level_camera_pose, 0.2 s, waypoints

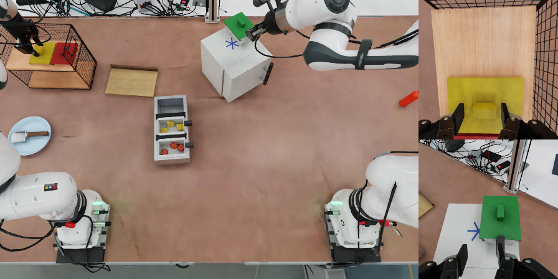R 156 701 671, -39 78 49, 79 1 61, 44. L -719 852 715, 0 100 -2, 5 2 100, 54. Camera 1044, 0 94 34, 100 0 0
R539675418461578549579501561044 L320713429500600498505502600054

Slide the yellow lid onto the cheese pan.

R533678408460580545573499568044 L320713428500600499504501600054
